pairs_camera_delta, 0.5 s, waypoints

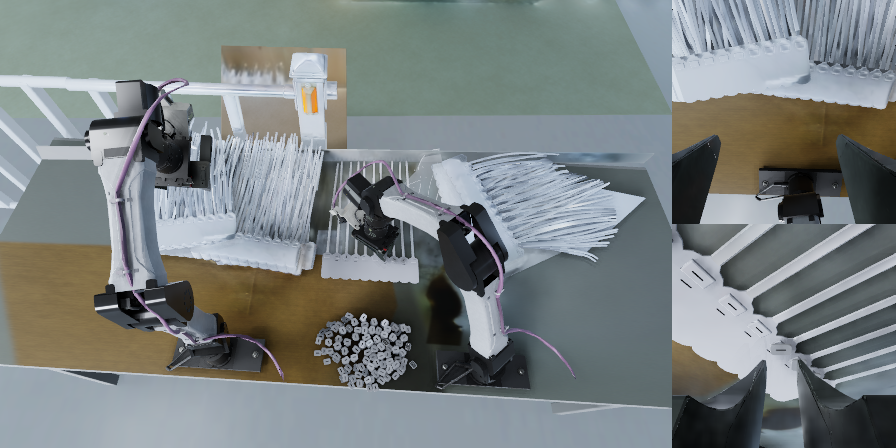R 128 80 1037, 0 51 86, 60 -69 41, 22. L -307 -83 794, 0 1 100, 100 4 0, 87. Camera 969, 1 -49 -87

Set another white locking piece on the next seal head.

R: position x=+19 y=+89 z=-95 rotation rx=+0.6 ry=-0.5 rz=+9.7 | L: position x=+0 y=+0 z=+0 rotation rx=+0.1 ry=+0.0 rz=+0.0
